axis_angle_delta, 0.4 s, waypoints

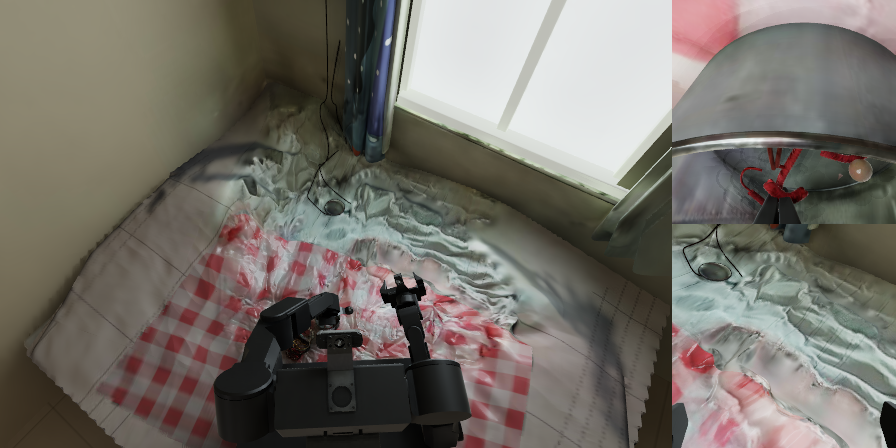R 444 -223 301, 93 2 -37, 13 -95 27, 99. L 419 60 29, 8 26 -96, -99 -7 -10, 0. Camera -163 13 1569, 56 -2 -83, -4 -100 -1

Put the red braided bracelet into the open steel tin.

left position: -0.1 0.0 0.0; rotation: -0.34 0.90 -0.26 0.1; gripper: 0.8
